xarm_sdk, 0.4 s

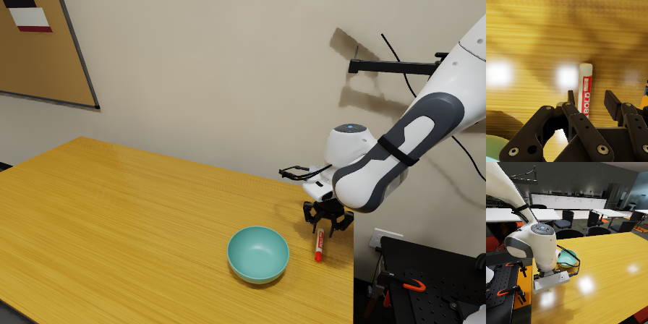R 393 -161 46, 1 0 -100, -100 0 -1, 46. Camera 448 391 612, 29 -79 -53, -94 -34 0
arm.set_servo_cartesian([392.9, -161.0, 46.1, -179.7, 0.1, -90.2])
arm.set_gripper_position(444)

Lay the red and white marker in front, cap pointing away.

arm.set_servo_cartesian([394.9, -159.5, 25.8, -180.2, 0.0, -89.8])
arm.set_gripper_position(439)
